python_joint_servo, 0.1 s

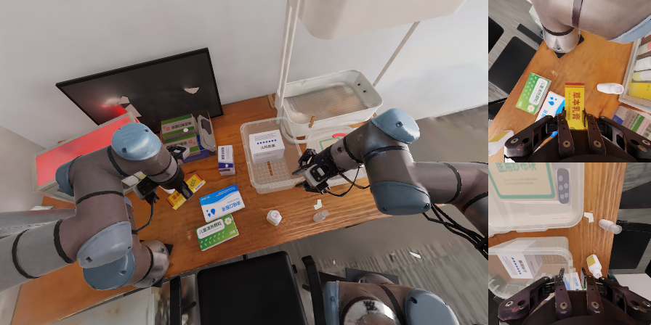R joints 95 -105 130 -113 -64 -100, 315 -109 175, -5 44 -89, -97 -25 -6, 38. L joints 34 -125 139 -104 -90 -19, 241 263 153, 0 0 -100, 60 80 0, 34. Camera 73 1 755, 44 11 -89, 14 -99 -6
right.servo_j([1.653, -1.839, 2.271, -1.979, -1.120, -1.746])
right.gripper.move(0.038)
left.servo_j([0.592, -2.176, 2.427, -1.810, -1.576, -0.327])
left.gripper.move(0.034)

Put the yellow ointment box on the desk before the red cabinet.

right.servo_j([1.877, -1.925, 2.254, -1.982, -1.319, -1.240])
right.gripper.move(0.049)
left.servo_j([0.506, -2.438, 2.716, -1.840, -1.570, -0.553])
left.gripper.move(0.000)
